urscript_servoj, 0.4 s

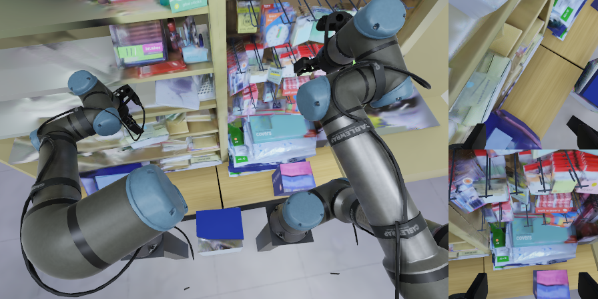R joints -74 -55 -110 -78 83 16, 376 -352 1265, 49 0 -87, -3 -100 -2, 88. L joints -63 -73 -128 -64 79 81, 409 290 1020, 17 -16 -97, -81 -58 -4, 88. Camera -154 -39 1804, 47 -2 -88, -9 -100 -2
servoj([-1.2843, -0.9525, -1.9217, -1.3635, 1.4528, 0.2819]) # right
rq_move(0) # right
servoj([-1.0939, -1.2789, -2.2333, -1.1128, 1.3754, 1.4173]) # left
rq_move(0) # left

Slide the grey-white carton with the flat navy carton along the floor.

servoj([-1.2822, -1.4950, -2.4161, -0.8808, 1.4361, 1.8564]) # left
